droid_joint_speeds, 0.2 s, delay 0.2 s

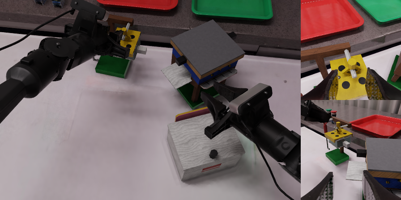R joints 18 86 -35 -41 -41 29, 354 -77 219, 70 68 -20, 70 -72 0, 33. L joints -11 100 -71 -69 12 74, 493 159 221, 81 -32 -49, -37 -93 -1, 33. Camera 2 15 752, 51 6 -86, 11 -99 0

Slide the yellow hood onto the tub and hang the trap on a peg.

[0.00, 0.00, 0.00, 0.00, 0.00, 0.00, 0.66, 0.07, -0.33, 0.15, 0.40, 0.15, -0.39, 0.66]
